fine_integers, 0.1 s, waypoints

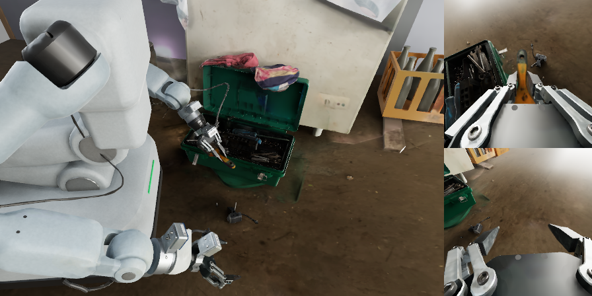R 293 -335 223, 78 20 -60, 25 -97 1, 101. L 301 93 197, 55 -46 -70, -77 -60 -21, 22. Camera 232 -705 953, 6 75 -66, 100 -8 0
29254,-33548,22300,-26952,-3569,-13516,10140,30087,9308,19668,24278,-13162,11376,2154

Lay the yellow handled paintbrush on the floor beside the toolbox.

29254,-33549,22300,-26952,-3569,-13516,10140,27494,2561,17310,22326,-16545,10186,0
